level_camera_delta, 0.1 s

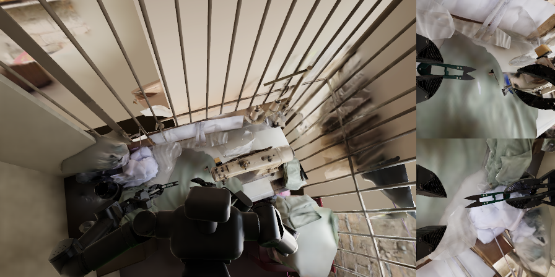R -78 1251 168, -80 48 36, 9 -50 86, 41. L -272 1254 144, 61 63 49, 24 44 -86, 17. Camera 1454, 1 94 35, 100 -1 0

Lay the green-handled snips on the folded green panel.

R504499497500500500501 L437519463492465482485
